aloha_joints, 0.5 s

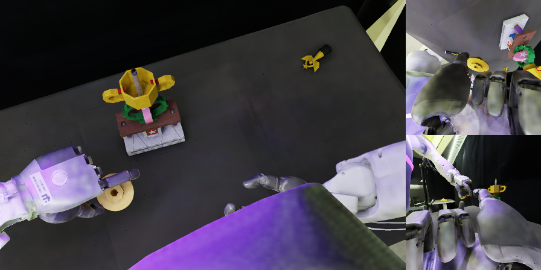R joints 86 -56 -51 105 61 46 -18, 289 -82 184, 40 69 61, 43 -72 54, 37, tips -32 -73 202, -27 -116 199, -14 -76 99, 6 -79 90, 22 -88 79. L joints 135 -41 -74 108 -105 -37 18, 383 120 181, 13 -28 -95, 36 -88 31, 61, tips -52 63 199, -50 136 200, -18 73 100, 1 74 93, 22 80 85. Camera 187 29 789, 35 -14 -93, -37 -93 0
[2.355, -0.718, -1.295, 1.879, -1.827, -0.647, 0.317, 0.64, -0.052, 0.063, 0.199, -0.050, 0.136, 0.200, -0.018, 0.073, 0.100, 0.001, 0.074, 0.093, 0.022, 0.080, 0.085, 1.503, -0.979, -0.895, 1.838, 1.059, 0.798, -0.316, 0.39, -0.032, -0.073, 0.202, -0.027, -0.116, 0.199, -0.014, -0.076, 0.099, 0.006, -0.079, 0.090, 0.022, -0.088, 0.079]

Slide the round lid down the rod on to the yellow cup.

[2.253, -0.410, -1.021, 1.923, -1.865, -0.782, 0.250, 0.19, -0.052, 0.063, 0.199, -0.050, 0.136, 0.200, -0.018, 0.073, 0.100, 0.001, 0.074, 0.093, 0.022, 0.080, 0.085, 1.503, -0.979, -0.895, 1.838, 1.059, 0.798, -0.316, 0.41, -0.032, -0.073, 0.202, -0.027, -0.115, 0.199, -0.014, -0.076, 0.099, 0.006, -0.079, 0.090, 0.022, -0.088, 0.079]
